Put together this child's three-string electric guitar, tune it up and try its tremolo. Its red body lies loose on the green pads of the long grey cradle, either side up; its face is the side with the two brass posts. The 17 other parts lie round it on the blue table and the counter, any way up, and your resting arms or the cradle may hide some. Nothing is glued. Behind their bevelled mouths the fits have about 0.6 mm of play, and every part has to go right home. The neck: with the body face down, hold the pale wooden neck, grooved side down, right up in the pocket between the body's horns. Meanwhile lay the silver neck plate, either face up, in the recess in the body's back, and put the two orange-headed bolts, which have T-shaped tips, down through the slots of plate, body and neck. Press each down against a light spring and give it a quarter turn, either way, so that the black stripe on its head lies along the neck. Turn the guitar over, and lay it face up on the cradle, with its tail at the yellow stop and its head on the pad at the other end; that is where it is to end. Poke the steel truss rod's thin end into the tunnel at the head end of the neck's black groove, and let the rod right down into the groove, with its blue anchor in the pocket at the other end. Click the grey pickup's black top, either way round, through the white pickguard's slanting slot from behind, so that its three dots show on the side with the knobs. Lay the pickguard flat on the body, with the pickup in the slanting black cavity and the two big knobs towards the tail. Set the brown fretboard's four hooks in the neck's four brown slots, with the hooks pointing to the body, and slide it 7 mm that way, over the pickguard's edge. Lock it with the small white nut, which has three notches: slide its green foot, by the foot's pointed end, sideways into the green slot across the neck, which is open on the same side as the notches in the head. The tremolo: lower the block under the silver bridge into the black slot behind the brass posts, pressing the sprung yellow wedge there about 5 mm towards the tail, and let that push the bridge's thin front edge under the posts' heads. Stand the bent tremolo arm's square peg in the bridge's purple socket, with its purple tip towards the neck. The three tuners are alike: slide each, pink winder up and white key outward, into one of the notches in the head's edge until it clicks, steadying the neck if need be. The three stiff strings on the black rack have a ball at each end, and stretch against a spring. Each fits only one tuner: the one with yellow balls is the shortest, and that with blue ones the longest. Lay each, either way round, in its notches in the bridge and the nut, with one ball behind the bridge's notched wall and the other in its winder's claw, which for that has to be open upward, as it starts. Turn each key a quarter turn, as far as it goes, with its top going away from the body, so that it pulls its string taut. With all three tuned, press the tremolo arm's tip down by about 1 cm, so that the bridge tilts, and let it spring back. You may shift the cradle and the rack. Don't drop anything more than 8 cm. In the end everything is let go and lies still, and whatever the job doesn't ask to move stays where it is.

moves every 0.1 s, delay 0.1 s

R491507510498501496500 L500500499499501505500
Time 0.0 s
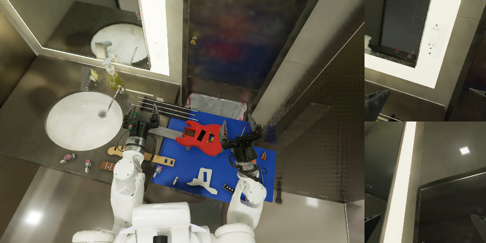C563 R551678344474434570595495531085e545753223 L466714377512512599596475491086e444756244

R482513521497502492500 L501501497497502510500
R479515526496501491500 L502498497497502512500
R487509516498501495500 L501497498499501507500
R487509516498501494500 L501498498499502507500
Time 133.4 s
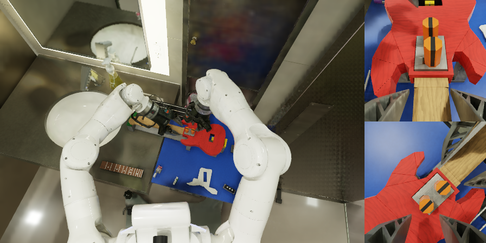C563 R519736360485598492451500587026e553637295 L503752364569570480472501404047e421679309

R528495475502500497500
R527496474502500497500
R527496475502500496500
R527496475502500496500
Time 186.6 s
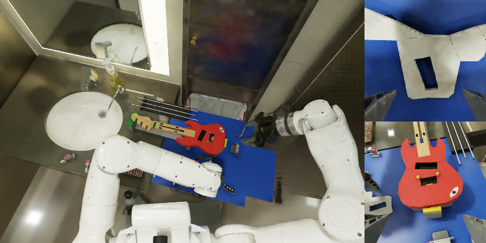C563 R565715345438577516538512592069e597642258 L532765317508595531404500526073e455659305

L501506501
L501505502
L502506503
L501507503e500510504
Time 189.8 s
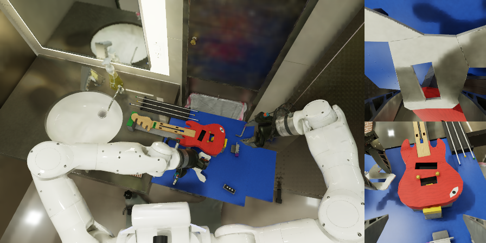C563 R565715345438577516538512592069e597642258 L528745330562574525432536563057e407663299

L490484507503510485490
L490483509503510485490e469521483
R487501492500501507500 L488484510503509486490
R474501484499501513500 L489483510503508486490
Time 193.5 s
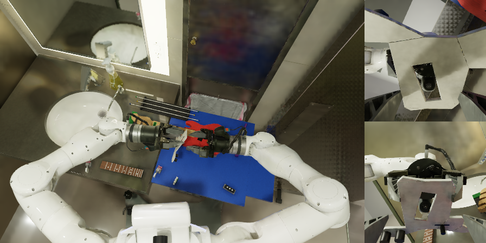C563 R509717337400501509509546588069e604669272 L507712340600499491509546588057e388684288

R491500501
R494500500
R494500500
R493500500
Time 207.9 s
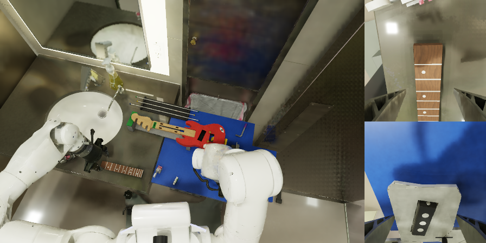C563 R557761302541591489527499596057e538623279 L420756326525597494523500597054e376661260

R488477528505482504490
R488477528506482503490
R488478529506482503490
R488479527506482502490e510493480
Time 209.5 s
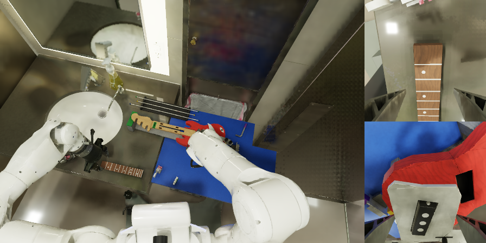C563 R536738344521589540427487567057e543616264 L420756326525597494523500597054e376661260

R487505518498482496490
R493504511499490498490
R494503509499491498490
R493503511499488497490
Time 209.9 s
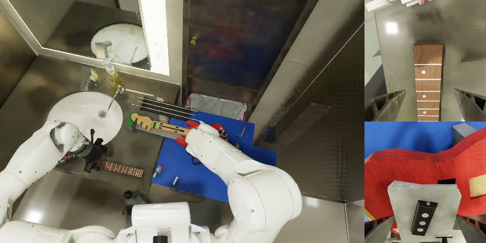C563 R532739350517589542414493550057e541617268 L420756326525597494523500597054e376661260

R492504511499489497490
R496503506499494499490
R496502505499495499490e503502505
R496501506499495499490
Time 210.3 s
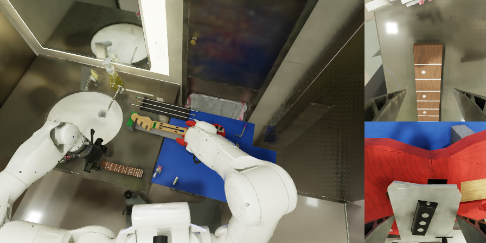C563 R530740353514589543408496539057e540618271 L420756326525597494523500597054e376661260

R495502505499494499490
R496502505500494499490
R496502505500495499490
R496502505499495498490
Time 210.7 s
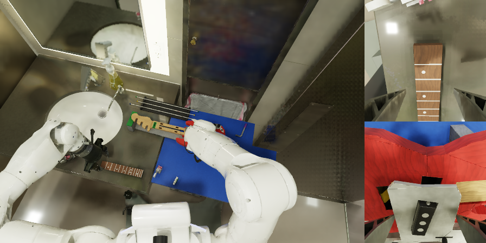C563 R528741355512589543405498531057e541619272 L420756326525597494523500597054e376661260

R496501504499496499490
R498501503
hold
hold
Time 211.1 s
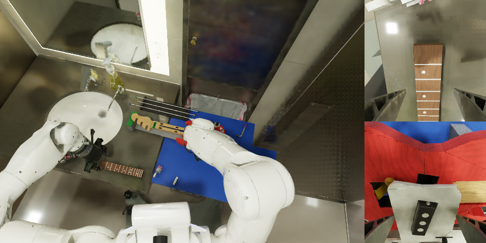C563 R527741356512590543404500527057e540619273 L420756326525597494523500597053e376661260

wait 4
R499502500
R499505500
R500507500
R500507499500499499490
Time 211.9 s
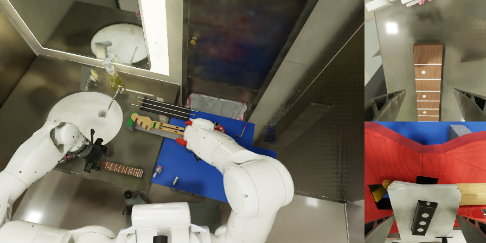C563 R527742357511590543404499527057e540620274 L420756326525597494523500597053e376661260

R501507499
R500505499
R501502499
hold
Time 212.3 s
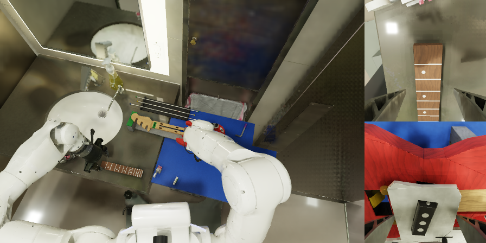C563 R527744356512590543403500526057e540621276 L420756326525597494523500597053e376661260

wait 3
R500503500
R500505500
R500506499
R500504499
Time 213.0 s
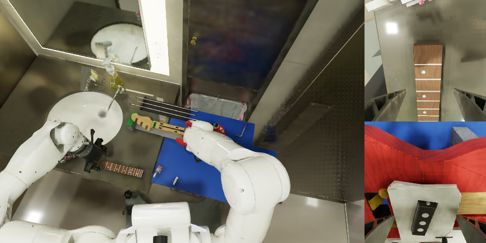C563 R527746356512590543403500526057e539621276 L420756326525597494523500597053e376661260

R500502499
hold
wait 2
R500503500
R500506500
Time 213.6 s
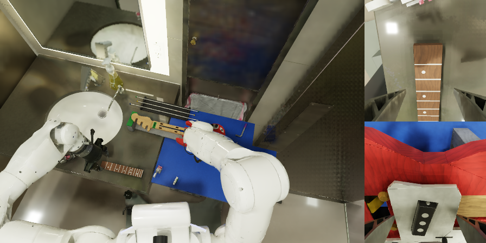C563 R527746356512590543403500526057e539621277 L420756326525597494523500597053e376661260

R500506500
R500504500
hold
hold
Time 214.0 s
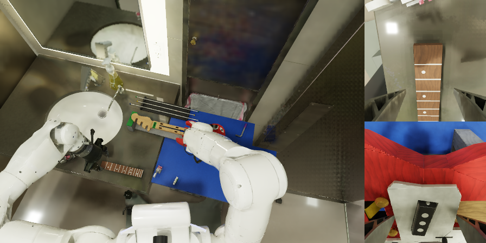C563 R527748356512589543403500526057e539622278 L420756326525597494523500597053e376661260

hold
R500501500500500500514
R500501500500500500511
R500501500500500500508
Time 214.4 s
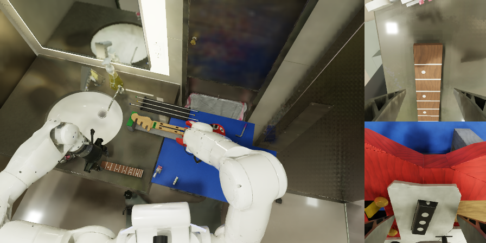C563 R527748357512589543403500526062e539622278 L420756326525597494523500597053e376661260

hold
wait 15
L501509499
L502517498
L502518495
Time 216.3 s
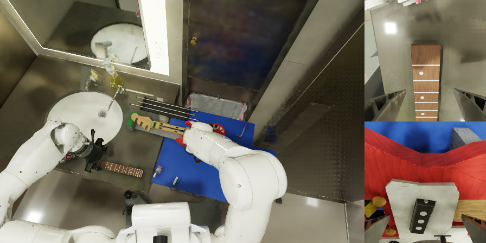C563 R527748357511589544403500526067e539622278 L420758327525597495522500597053e376662260

L502515496
L502513498
L501511498
L501507498
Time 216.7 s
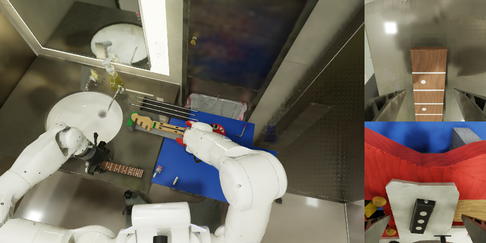C563 R527748357511589544403500526067e539622278 L421764326525597494523500597053e376663261

L501507498
L501508499
L501508499
L501507499
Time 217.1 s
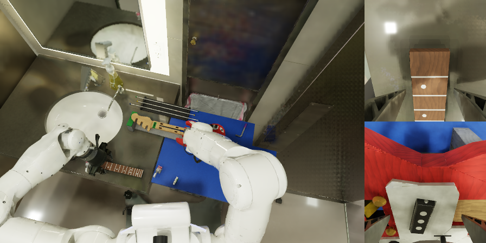C563 R527748357511589544403500526067e539622278 L422767325525597494523500597053e376663262

L500504499
L500502499
hold
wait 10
L500500500500499499460
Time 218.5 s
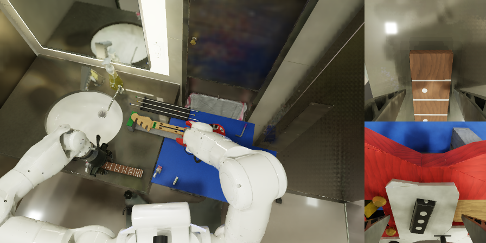C563 R527748357511589544403500526067e539622278 L422768325525597494523500597053e376663263

L500500500500499499460
L500500500500500500461
L500500500500500500466
L500499501500500500466
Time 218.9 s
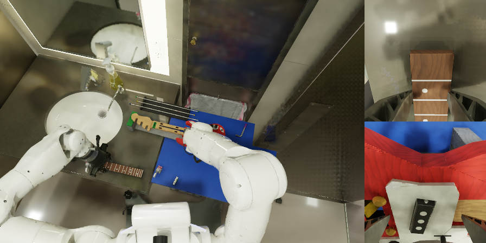C563 R527748357511589544403500526067e539622278 L422768325525597494522500597035e376663262

L500500500500500500466
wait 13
R500491494 L502484503
R499481489 L505468505501500500490
R501476491500499505500 L514467515505500499490
R504478495500499509500 L521475519506501499490
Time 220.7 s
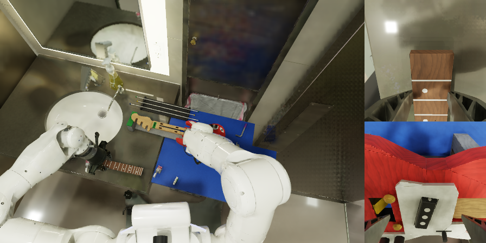C563 R527744354511590543403499525067e540620274 L424761327526597495522499598035e377662262

R508480496501500510500 L523479520505501500490
R504487497501500506500 L514487512503500500490
R506490498500500507500e525500489 L514488513503500499490
R507489498500499510500e534502487 L520484518505500499490
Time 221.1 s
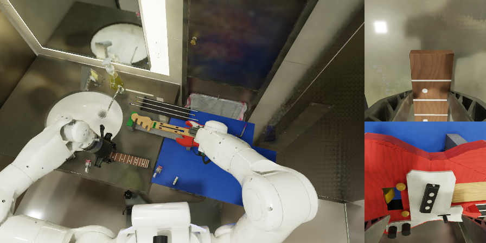C563 R529738352500591542404488525067e550617267 L431754333526596501522493597035e379658264

R511486499500499512500 L524480522506501500490
R506491499500499508500 L515488513503501500490
R506490500501500508500 L515489514503500500490
R507487499501499510500 L520486518504500499490
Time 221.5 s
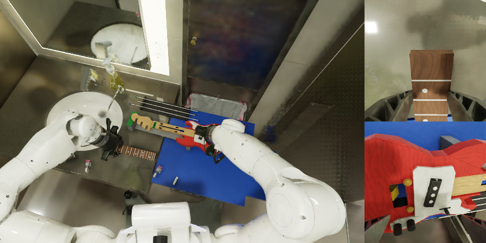C563 R532734351487590542406476523067e562619263 L438748340527596507523487596035e382654268

R511486499500500512500 L525482522505501499490
R506490500500500507500 L515489514
R506489501501500507500 L517491514
R507487499500499510500 L523490518501500500490
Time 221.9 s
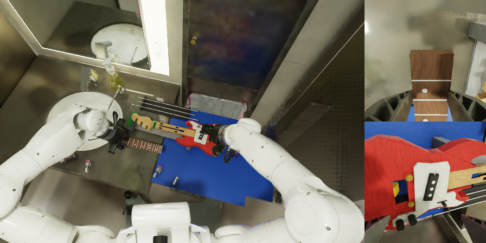C563 R535731350475588541410464523067e572621258 L446742347527596511524482596035e387651273

R511486500500500512500 L528487522503500500490
R507489502501500507500 L517492514
R507489501501500507500 L519496512499500500490
R508487500501499511500e525515488 L526498516
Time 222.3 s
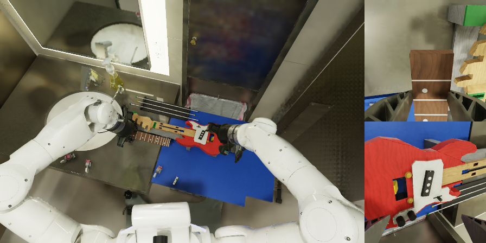C563 R538727349464584540415453522067e580625254 L455739353527595513524481595035e394648279

R512485501500499512500e528519488 L531497520498501500490
R507489501500500507500 L518498513
R503494503 L519502511497500500490
R500497501 L527506513494500501490
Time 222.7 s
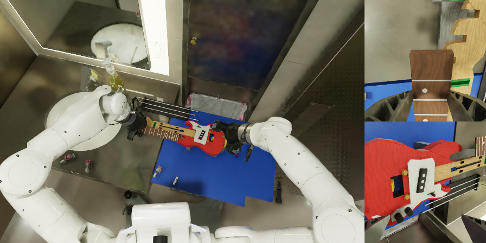C563 R541723349454580539421443522067e587630251 L465739359527596510524484596035e403648288

R499498501 L531507514494500501490
R499498501 L520503512496500500490
R499498501 L516503510496500500490
R499498501 L516504509496500500490
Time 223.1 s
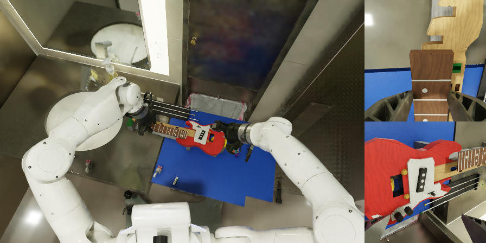C563 R541723349454580539421443522067e587630251 L474741364526597502525492596035e414650297

L516504507
L512502507498500500490
L511502504497500500490
L509502504
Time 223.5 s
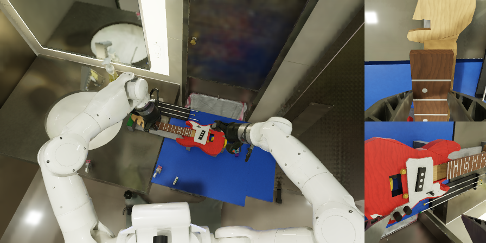C563 R541723349453579539421443521067e587630251 L480743366525597498525496597035e421653301

L507501504
L507500503498500500490
L507501502
L507501503
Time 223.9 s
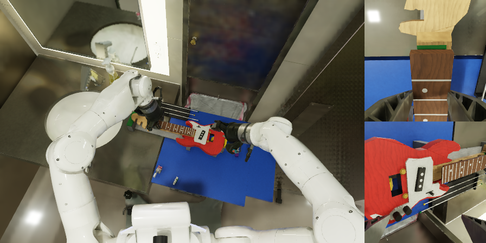C563 R541723349453579539421443521067e587630251 L482744368525597496525498597035e425655304

L506500502499500500490
L505500500
L502500500
hold
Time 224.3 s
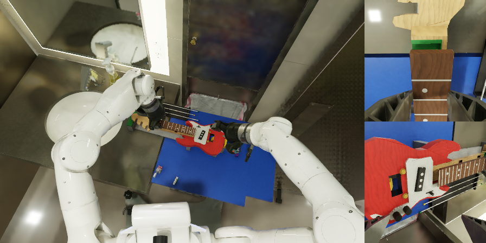C563 R541723349453579539421443521067e587630251 L484744368525597495525499597035e428656305

hold
L502502499
L502505499499500499490
L501507499
L501506499
L500502500
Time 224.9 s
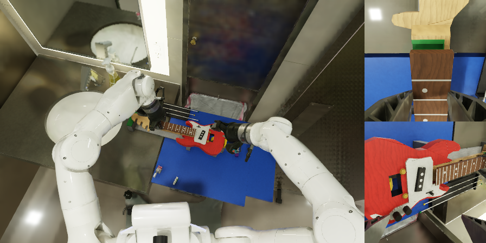C563 R541723349453579539421443521067e587630251 L484746368525597494525500597035e428657305

hold
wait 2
L500504499
L500506499
L500506499
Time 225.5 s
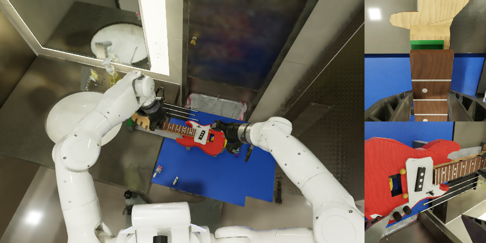C563 R541723349453579539421443521067e587630251 L484747368526596494525499597035e427658305

L500505499
L500504499
L499504499
L499504499
L500504499
L500504499
L499504499
L499504499
L500504499
L500504499
L499504499
L499504499
L500504499
L499503499
L498501498
L499501498
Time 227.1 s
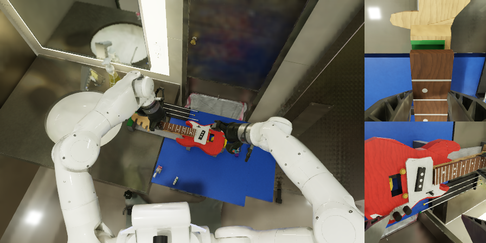C563 R541723349453579539421443521067e587630251 L484747368526596494525499597035e427658305

L499502499
hold
L499501501
L500501501
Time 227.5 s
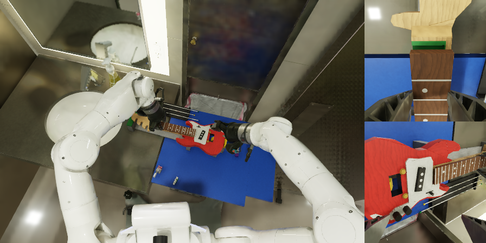C563 R541723349453579539421443521067e587630251 L484747368526596494525499597035e427658305

L501501501
L501501500
L502501500
L501501499
L501501498
L501502499
